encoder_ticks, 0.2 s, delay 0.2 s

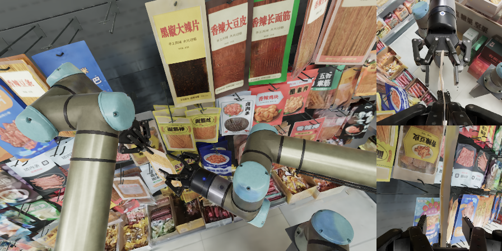R joints 140 -108 109 -5 -263 -189, 263 165 1284, 72 69 5, -68 72 -16, 55. L joints 67 -106 75 -57 -117 -63, 289 200 1340, -23 -40 -89, -68 72 -15, 3. Camera -123 92 1800, 71 -5 -70, -24 -96 -17
3645,820,3291,1994,-946,-102,55,2813,840,2905,1401,714,1332,3

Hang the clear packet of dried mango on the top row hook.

3645,821,3286,2000,-946,-100,14,2813,840,2905,1401,714,1332,0
